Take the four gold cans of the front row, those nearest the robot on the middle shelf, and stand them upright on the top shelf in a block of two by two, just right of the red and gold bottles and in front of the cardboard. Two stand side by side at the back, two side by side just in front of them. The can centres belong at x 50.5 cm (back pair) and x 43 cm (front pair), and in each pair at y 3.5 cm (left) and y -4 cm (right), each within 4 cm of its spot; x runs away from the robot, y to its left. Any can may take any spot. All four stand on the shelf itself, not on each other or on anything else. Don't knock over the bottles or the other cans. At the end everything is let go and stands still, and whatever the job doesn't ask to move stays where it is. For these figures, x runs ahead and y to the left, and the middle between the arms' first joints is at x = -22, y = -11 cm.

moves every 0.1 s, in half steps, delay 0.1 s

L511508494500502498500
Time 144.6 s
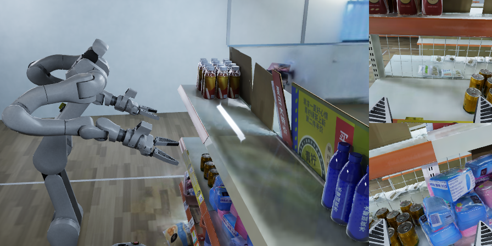C520 R492671625592536514504527404119e334620592 L460672756592536515517497401119e307601728

L522516489500504498500
L542536478501510496493
L559550468501514492493e519618549
L586564454500518488488e540650559
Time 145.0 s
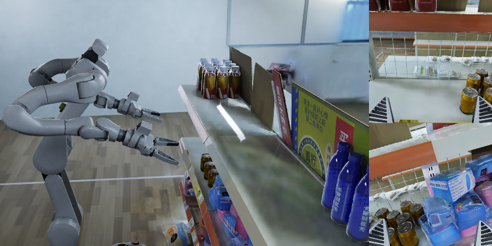C520 R492671625592536514504527404119e334620592 L465677753594534511512497401114e309612731

L603574447500522486492
L609576446502524486488
L611576446502524486492
L613572446500524484487
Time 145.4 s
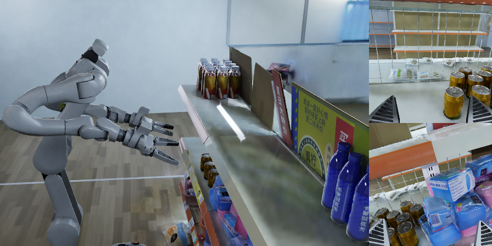C520 R492671625592536514504527404119e334620592 L484694742596527496497496400097e321641742

L613570448501524482492
L595556458502518484491
L580542467502514488495
L556528474501512492495
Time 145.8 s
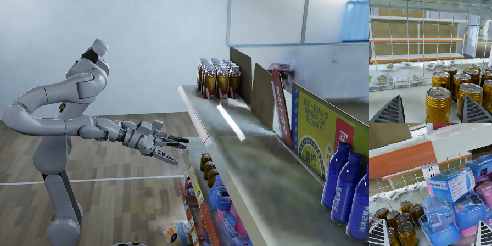C520 R492671625592536514504527404119e334620592 L503709733597518482483497402082e340661748

L541520482501508494500
L526510490501506496500
L515504494
L509498497
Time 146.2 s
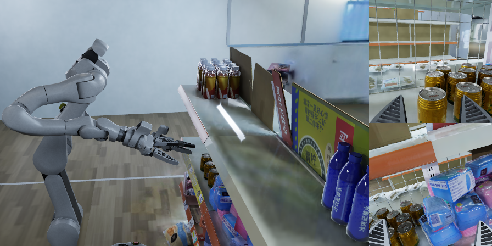C520 R492671625592536514504527404119e334620592 L510714729596515477478498403078e348666750

L504498499
L502498498
hold
L500496498
L500496498
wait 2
L511514496
L521530493
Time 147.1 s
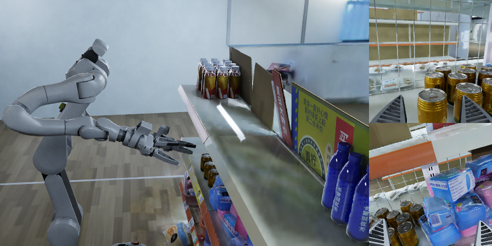C520 R492671625592536514504527404119e334620592 L511714729596515477477498403078e350667750

L533548493
L543556494
L555554494
L562546491
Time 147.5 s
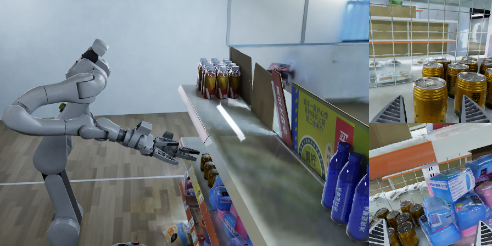C520 R492671625592536514504527404119e334620592 L517724727596515476476498403078e359671750

L560528491
L556514492
L543504496
L531500499
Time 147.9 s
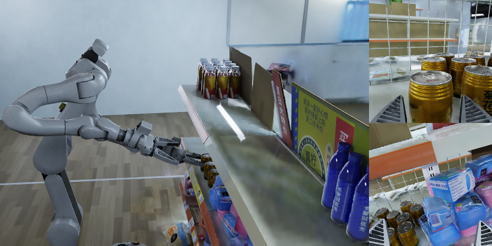C520 R492671625592536514504527404119e334620592 L528730725596515476477498403078e371675749

L516502498
L508504499
L504502501500498500460
L502502502500498498460
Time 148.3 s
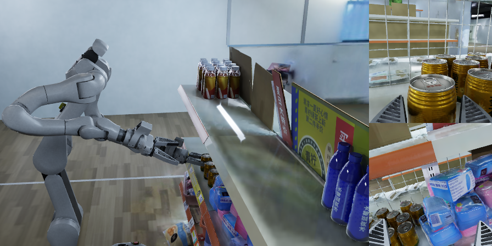C520 R492671625592536514504527404119e334620592 L531730724596514477477498403073e374676749

L500502500502500500460
L500502500502500500460
L500502502500500500460
hold
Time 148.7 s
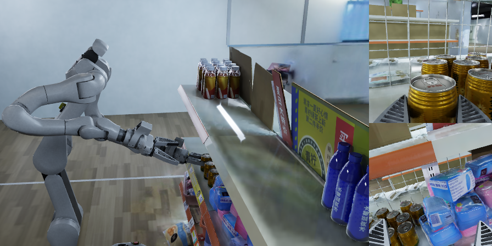C520 R492671625592536514504527404119e334620592 L531730724596514477477498403068e374676749

hold
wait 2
L496492501
L490482502
L479458505
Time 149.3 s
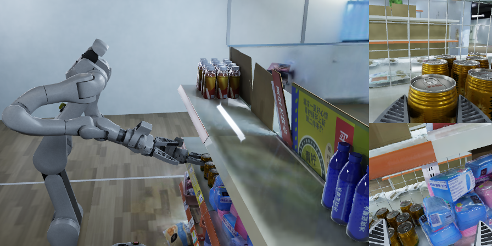C520 R492671625592536514504527404119e334620592 L530729724596514477477498403068e373676749

L471442506
Re507494483 L451418505500504500490
Re507492479 L433404502498508498490
L417398498497514495490
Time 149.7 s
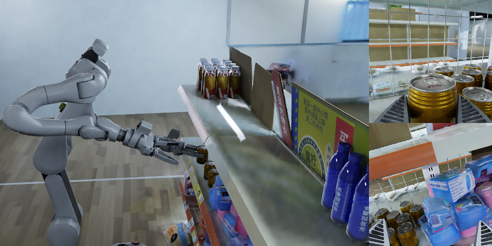C520 R492671626592536514504527404119e334619591 L523715726596513475475498403068e361672750

L410400493497518495490
L408400492499520496490
L408402490499520496490
R503506509e513504478 L413396489497520495490
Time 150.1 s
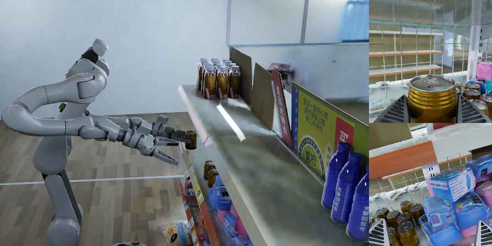C520 R492671626592536514504527404119e335619590 L507694726593509464464498407068e345662756

R505510519498498498500e518516474 L419392488497520495490
R514518543497496493500 L437384489497514493490
R520524556495496491500 L451378487497510493490
R529530577492494489490 L471372490497506495490
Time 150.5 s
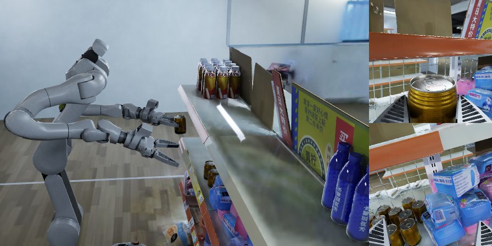C520 R493676631592536514505526404119e338625588 L493670726589504454454498411068e333650761

R535540592490494488490 L485370490497502495490
R541544601488492486489 L497366491497500495490
R545544602488492484494 L505366495497500493490
R545546602490494484491 L535384499497498493490
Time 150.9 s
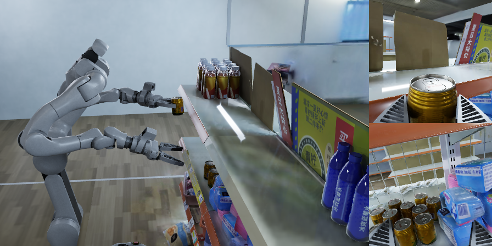C520 R497686650594531517511519402103e347643592 L491644726588500453453497412068e330644764

R546546600490494484494 L562400505499494496490
R546542600490494484491 L579434512502486500490
R545544602490496484494 L585462513506478503490
R545544602490496484491 L601486517505476505490e635548559
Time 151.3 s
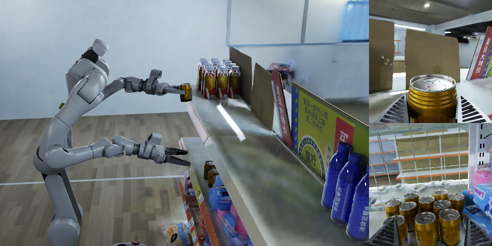C520 R503699672595524520517511402091e357659603 L504629729592500462462496408068e345653771

R545544602492494485494 L614494519503476505490e656544554
R538534587494496487493 L625502529505476505490
R532524572494498489500 L631498532506474503490
R525514552495498491500 L632494536506472503490
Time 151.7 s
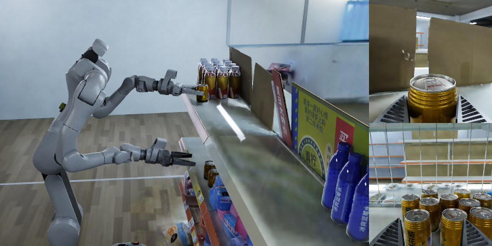C520 R509710690596518522521503402080e368669617 L527632733597507478479496402068e374662779

R521508537497498493500 L633492540506472503490
R513500524 L633490540504472503490
R508494515 L633492540502472502490
R505492509 L612490533502476502490
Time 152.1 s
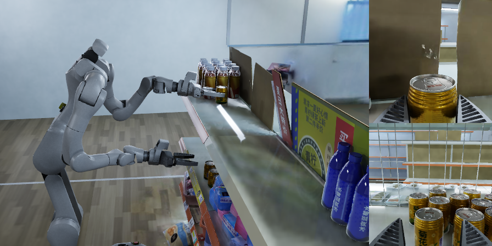C520 R512713697596517522522501402079e372672622 L553636739599512498498498400068e405665775

R503492507 L593490526502480502490
R503490505 L568492518502484502490
R503490505 L551492514500488500490
R503490505 L531492509500494498490
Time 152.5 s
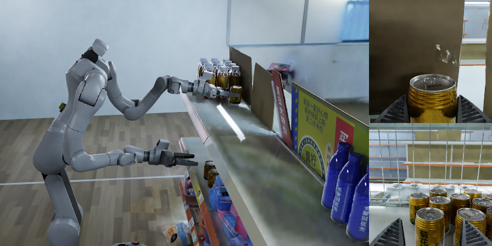C520 R512713697596516522522501402079e373672623 L570637744598515511511500401068e423662769

R503490505 L517490507
R502494502 L507488505
R502496500 L504490503e506502489
L502490502e506502489
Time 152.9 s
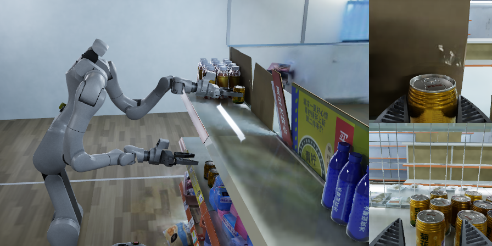C520 R512712698596516522522501403079e373672623 L574636745598515512513500401068e426661768

hold
hold
hold
R510514503 L498504500
R521530505500502498500 L500510500
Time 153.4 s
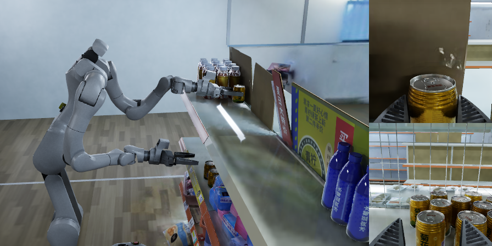C520 R512712698596515522522501403079e374672624 L574636745598514513513500401068e426662767

R535550509500504500500 L500512498
R545560511500506500500 L500510500
R557558509500508500495 L500506500
R564552508500508500495 L502504500
